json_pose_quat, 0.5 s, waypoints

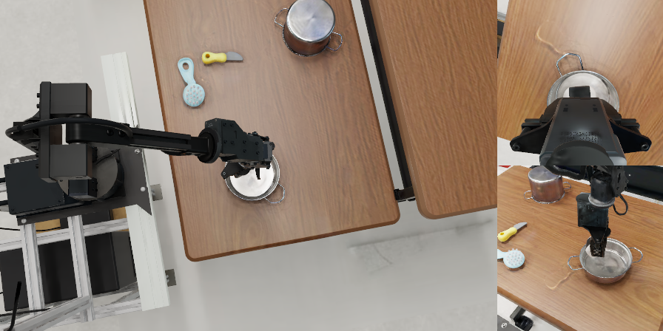R 264 -33 67, -4 0 -100, 93 36 -3, 31. Camera 245 -146 895, 3 13 -99, 98 -19 0
{"arm": {"position": [0.264, -0.033, 0.067], "rotation": [0.016, -0.566, -0.824, 0.010], "gripper": 0.031}}

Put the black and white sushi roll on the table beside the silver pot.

{"arm": {"position": [0.312, 0.026, 0.073], "rotation": [0.007, -0.567, -0.824, 0.003], "gripper": 0.000}}
